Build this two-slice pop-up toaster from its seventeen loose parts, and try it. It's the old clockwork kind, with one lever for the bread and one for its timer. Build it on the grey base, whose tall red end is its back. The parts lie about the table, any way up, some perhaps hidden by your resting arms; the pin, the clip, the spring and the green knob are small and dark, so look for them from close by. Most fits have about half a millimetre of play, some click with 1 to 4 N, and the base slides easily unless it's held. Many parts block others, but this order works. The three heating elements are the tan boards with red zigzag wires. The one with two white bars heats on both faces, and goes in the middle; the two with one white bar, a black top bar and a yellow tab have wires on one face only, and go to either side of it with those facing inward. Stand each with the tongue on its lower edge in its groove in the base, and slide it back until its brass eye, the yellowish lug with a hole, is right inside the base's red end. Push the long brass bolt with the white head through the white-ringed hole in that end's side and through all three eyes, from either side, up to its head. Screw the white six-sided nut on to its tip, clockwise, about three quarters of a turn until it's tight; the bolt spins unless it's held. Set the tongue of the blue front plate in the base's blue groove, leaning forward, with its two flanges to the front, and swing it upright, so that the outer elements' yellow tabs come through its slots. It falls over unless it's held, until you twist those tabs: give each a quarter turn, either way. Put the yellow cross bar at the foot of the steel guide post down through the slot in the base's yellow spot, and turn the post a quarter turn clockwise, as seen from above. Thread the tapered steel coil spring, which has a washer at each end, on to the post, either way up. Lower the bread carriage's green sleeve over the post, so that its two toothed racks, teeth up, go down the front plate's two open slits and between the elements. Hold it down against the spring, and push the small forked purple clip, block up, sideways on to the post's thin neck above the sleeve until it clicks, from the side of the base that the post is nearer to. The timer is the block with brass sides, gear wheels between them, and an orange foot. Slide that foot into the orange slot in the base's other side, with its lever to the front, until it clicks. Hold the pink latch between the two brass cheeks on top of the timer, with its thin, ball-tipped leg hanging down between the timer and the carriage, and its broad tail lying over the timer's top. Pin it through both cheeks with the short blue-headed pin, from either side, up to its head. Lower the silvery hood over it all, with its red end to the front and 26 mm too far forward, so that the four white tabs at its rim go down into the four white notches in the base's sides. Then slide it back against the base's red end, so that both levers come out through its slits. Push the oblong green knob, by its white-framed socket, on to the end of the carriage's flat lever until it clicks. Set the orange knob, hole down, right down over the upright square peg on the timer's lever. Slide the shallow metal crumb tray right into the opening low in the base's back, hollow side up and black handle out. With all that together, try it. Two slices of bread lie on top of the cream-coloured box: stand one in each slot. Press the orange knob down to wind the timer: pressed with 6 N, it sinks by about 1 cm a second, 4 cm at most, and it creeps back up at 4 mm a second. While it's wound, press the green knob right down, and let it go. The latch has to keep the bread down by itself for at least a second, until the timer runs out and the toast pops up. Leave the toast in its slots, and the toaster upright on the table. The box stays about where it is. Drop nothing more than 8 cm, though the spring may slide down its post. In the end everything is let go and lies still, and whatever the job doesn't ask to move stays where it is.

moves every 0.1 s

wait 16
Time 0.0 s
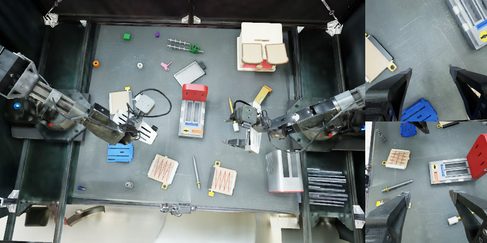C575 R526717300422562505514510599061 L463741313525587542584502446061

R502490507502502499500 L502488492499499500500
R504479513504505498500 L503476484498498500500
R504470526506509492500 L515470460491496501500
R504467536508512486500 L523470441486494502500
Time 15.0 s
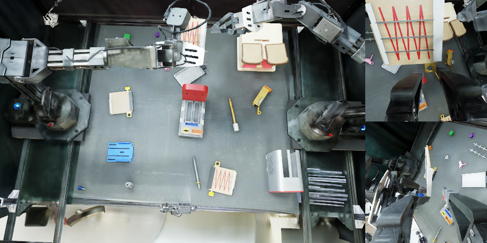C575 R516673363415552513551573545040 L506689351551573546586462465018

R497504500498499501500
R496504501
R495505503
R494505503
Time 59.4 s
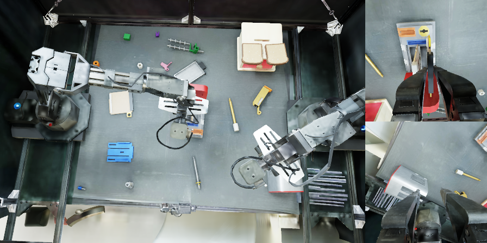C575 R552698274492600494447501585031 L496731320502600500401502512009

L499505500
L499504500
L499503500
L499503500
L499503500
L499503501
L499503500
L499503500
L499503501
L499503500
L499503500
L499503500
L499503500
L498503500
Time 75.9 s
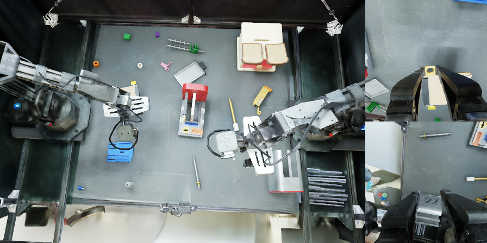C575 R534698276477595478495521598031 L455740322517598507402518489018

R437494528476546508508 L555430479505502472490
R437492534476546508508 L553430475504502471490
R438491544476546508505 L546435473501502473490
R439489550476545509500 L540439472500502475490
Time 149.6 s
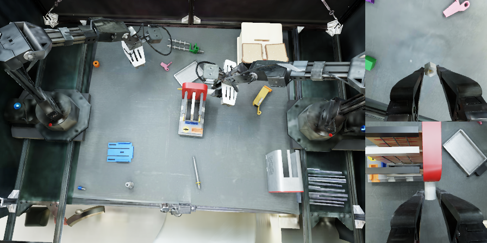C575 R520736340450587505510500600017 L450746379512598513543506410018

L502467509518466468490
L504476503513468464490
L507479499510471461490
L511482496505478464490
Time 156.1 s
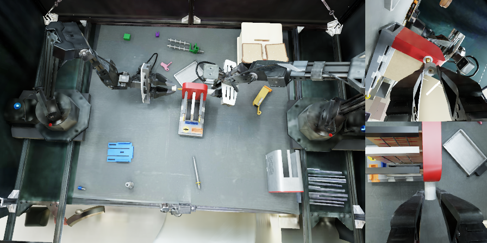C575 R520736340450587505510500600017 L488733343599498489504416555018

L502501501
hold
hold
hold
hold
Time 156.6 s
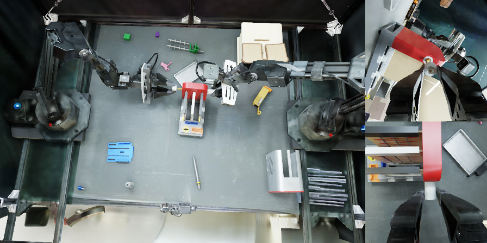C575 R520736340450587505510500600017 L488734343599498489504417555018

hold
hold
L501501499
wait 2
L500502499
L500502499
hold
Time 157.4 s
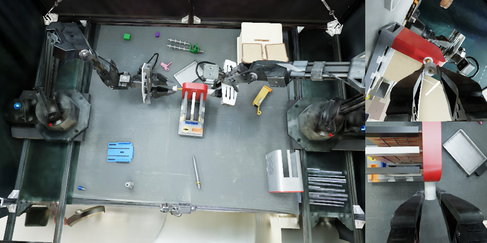C575 R520736340450587505510500600017 L489734343599498490504417556018

hold
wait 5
L501500500
L503500500
L504500501
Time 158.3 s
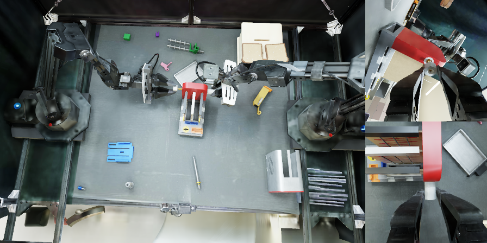C575 R520736340450587505510500600017 L489734343599498489504417556018

L504500500
L504501500
L504501500
L504501500
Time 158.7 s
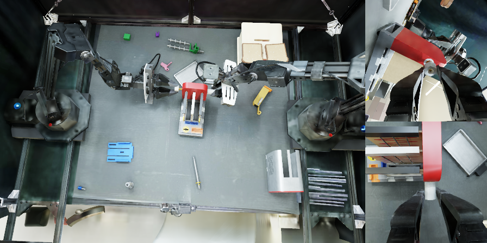C575 R520736340450587505510500600017 L490734343599498489504417555018

L504500500
L505500500
L506499500
L505500500
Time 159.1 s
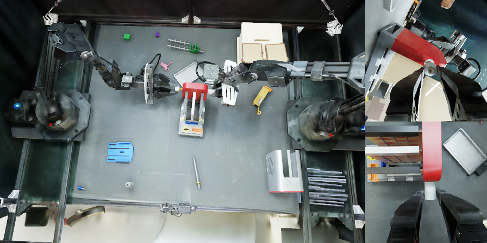C575 R520736340451587505510500600017 L491734343599498490504417556018

L504499500
L504499500
L504499500
R498499500 L504499500
R498499501 L504499499
R498499500 L504499499
R498499500 L504499500
R498498501 L504499500
R498498501 L504500499
R498499500 L504499499
R498499500 L504500499
R498498500 L504499499
R498499501 L504500500
R498498501 L504500499519500499490
R498498501 L504500499538500497490
L504499499549500496490
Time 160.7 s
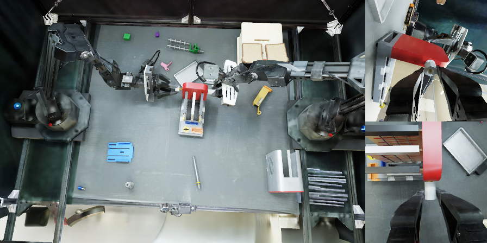C575 R520737340451587504510500600017 L491735343599498490502405530018

R498498501 L504498499552500496490
R498498500 L504498499553500496490
L503497500553500496490
R498499500 L503498500553500496490
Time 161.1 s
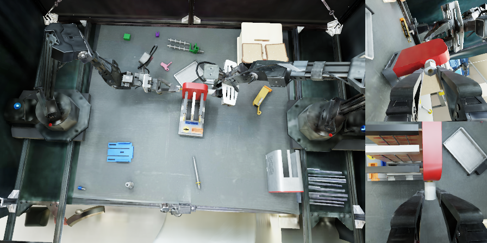C575 R520737340451587504510500600017 L492735342599499489495407464018

R498499500 L503497500553499496490
R498499500 L502498500552499496490
R498499500 L501498501552499496490
R498499501 L500499501551500497490
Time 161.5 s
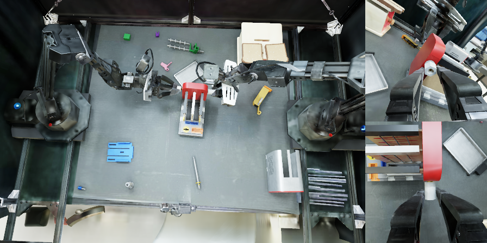C575 R520737340451587504510500600017 L493735342599499489490450414018

R498499501 L499499501551499497490
R498499501 L499499500551499497490
R498499501 L500498500551499496490
R498499501 L499499500551500497490
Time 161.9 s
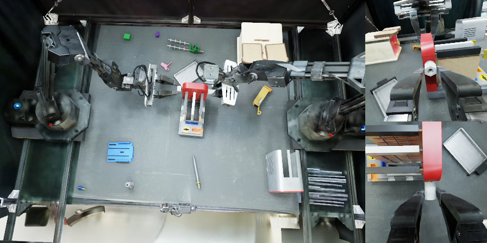C575 R520737340451587504510500600017 L493735342599500489489516402018

L499499500551500497490
L499498500551499497490
L499498500550499496490
R499498500 L499499500550499496490
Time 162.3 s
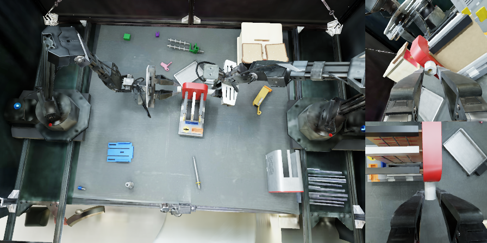C575 R520737340451587505510500600017 L493735343600501490493574434018

L499500500550500496490
L499500499550500497490
L499500499549500497490
L499499499549500496490
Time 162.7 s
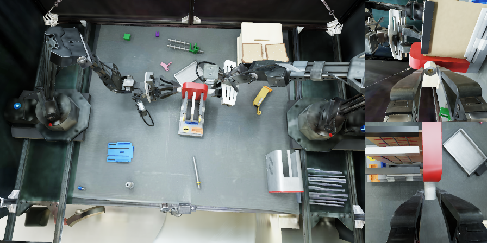C575 R520737340450587505510500600017 L493735343600500491499600495018

L500500498549500496490
L500500499549500496490
L500500499549500497490
L499501500530500498490
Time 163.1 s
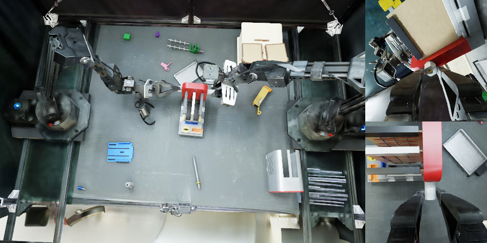C575 R520737340450587505510500600017 L493734343600499491505586550018

L499501500511500499490
hold
hold
L499502500
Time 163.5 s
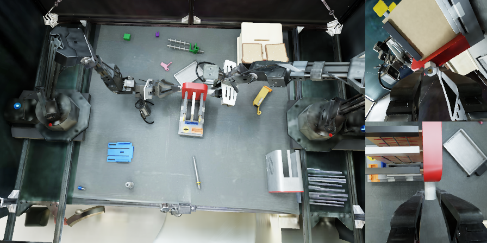C575 R520736340450587505510500600017 L493734343600499491506581559018

L499502500
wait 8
L499501500
L500500500
L500500500500500500517
L500500500500500500517
L500500500500500500514
hold
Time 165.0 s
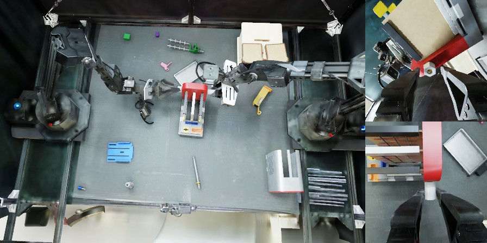C575 R520736340451587504510500600017 L493735343600499491506581559033

hold
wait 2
L500496500481500501500
L501493500461501503500
L501492499450501503500
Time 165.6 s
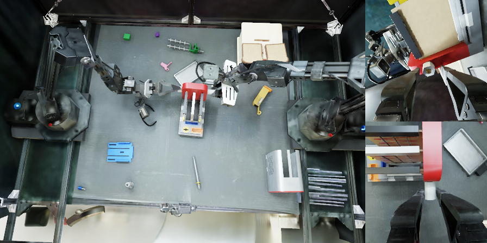C575 R520736340451587504510500600017 L493735343600500491503592538033

L501492499448500503500
L500494498448501503500
L500495496448501503500
L499494500448500502500
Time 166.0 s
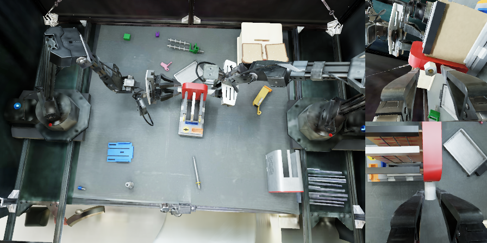C575 R520736340451587504510500600017 L493735343600500490497595470033

L499494504448499503500
L499493504448499502500
L499494503448499502500
L501492504448500502500
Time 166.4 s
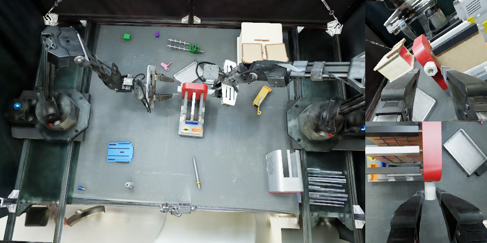C575 R520736340450587505510500600017 L493735342599501490491546412033

L503490504449500501500
L504489505450500501500
L504489504450500501500
L503493503449500501500
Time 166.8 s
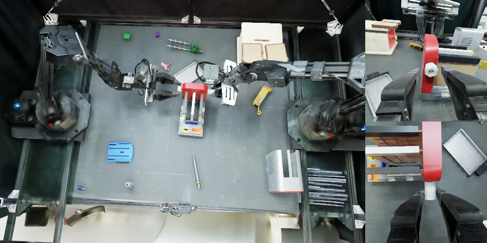C575 R520736340450587505510500600017 L493735342599500490490478403033

L502496504449500502500
L502496504449500502500
L502497504449500502500
L502496504469500500500
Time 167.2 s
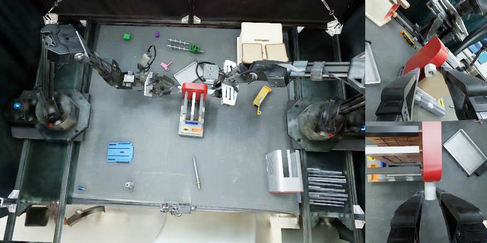C575 R520736340450587505510500600017 L493734342599499490493423437033

L502496504489500499500
L501499500500500500500
L500501497
L500501498
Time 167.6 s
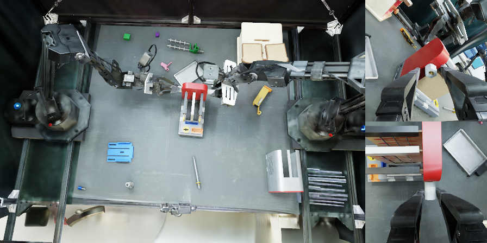C575 R520736340450587505510500600017 L493734343599499490494419442033

L499501498
L500499498
L500499499
L500499498
L500499498
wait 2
L500499498
hold
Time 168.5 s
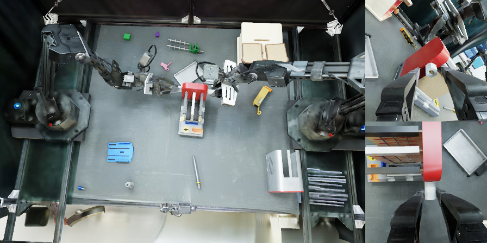C575 R520736340450587505510500600017 L493734343599499490494419442033

L501499498
hold
hold
hold
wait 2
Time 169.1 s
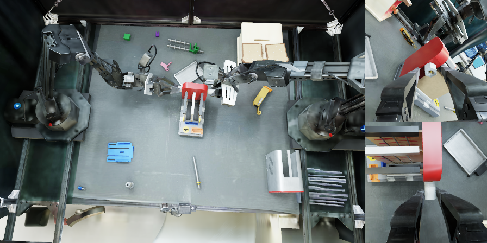C575 R520736340450587505510500600017 L493734342599499490493419441033

hold
hold
hold
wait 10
L499499500499500501466
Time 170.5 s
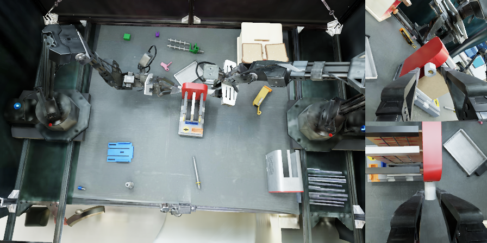C575 R520736340450587505510500600017 L493734342599499490493420441027

L500499501500500501466
L500499501500500500480
L500499501499500500483
L500499501499500500483
L499499501499500500483
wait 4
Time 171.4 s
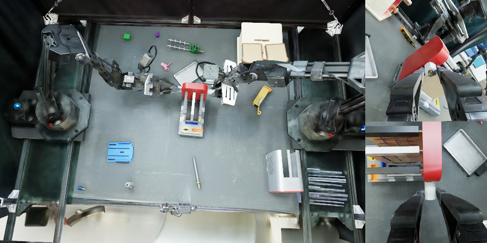C575 R520736340450587505510500600017 L493735342599500489494420441018

hold
hold
L500499501519500499490
L501499501539500497490
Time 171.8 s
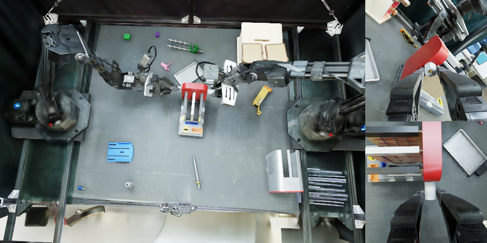C575 R520736340450587505510500600017 L493735342599500489492429430018

L501499501550500496490
L501499501551499496490
L501499501550499496490
L501499501551499496490
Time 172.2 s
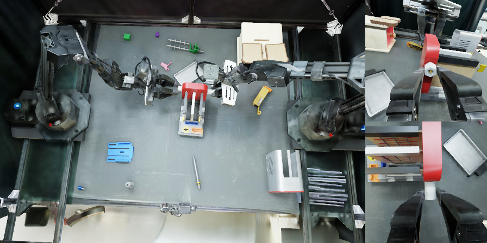C575 R520736340450587505510500600017 L493735342599500489489488401018

L500499502551499496490
L501498501551499496490
L500498501531499498490
L500498502512499499490
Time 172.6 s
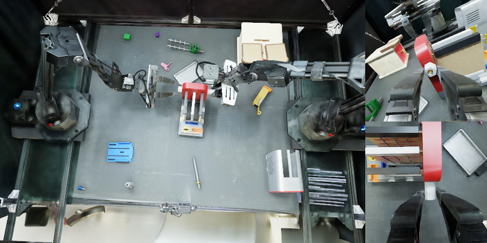C575 R520736340450587505510500600017 L494735342599501489490538408018

L500498502
hold
hold
L500499501515500498490
L500499502530499497490
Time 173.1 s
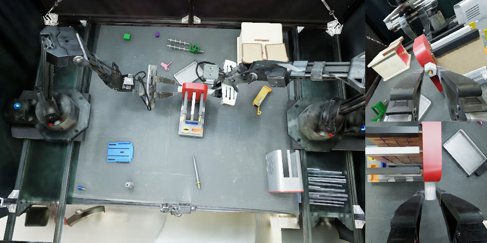C575 R520736340450587505510500600017 L494735342599501489490545411018

L501499501538499497490
L501499501539499497490
L500500501524500498490
L500500501509500499490
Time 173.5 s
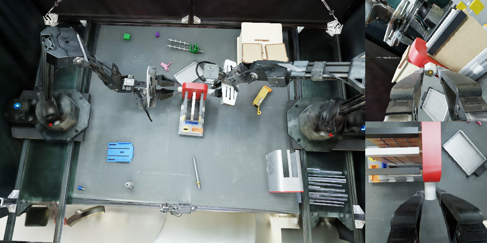C575 R520736340450586505510500600017 L494734343600501490493580440018

R501502499
R500502499
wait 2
R501502499
hold
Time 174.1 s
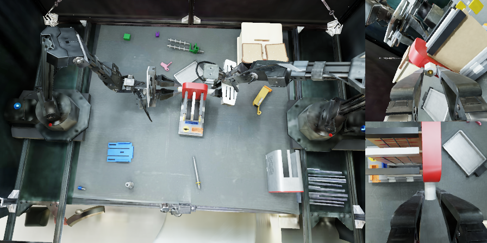C575 R520736340450586505510500600017 L494734343600501490493580441018

R501502500
R501502500
R501502499
R501502499
R501502500
R501502500 L500501500514500499490
R501502500 L500500500528500498490
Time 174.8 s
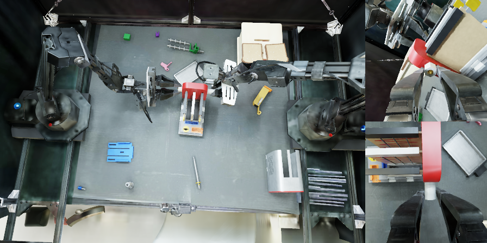C575 R519736340450586505510500600017 L494734343600501490494584445018

R501502499 L500501500535500497490
R501502500 L500500500537500497490
R501502500 L500501500524499498490
R501502500 L501501500510499500490
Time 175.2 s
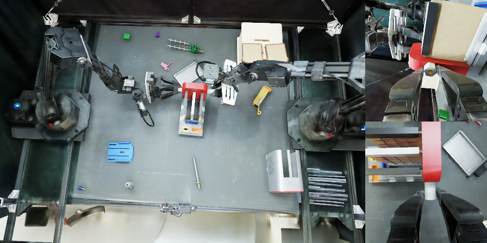C575 R519736340450586505510500600017 L494734343600500490499599483020

R501502500
R501502500
R500502499
R500502499
hold
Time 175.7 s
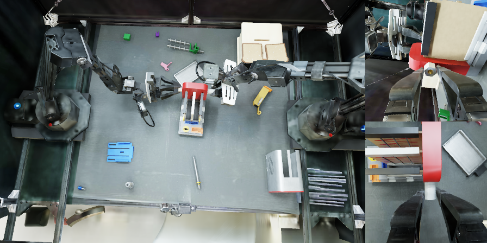C575 R520736340450586505510500600017 L494734343600500491499599484019

hold
hold
hold
R500501500500500500516 L500500500501501500515
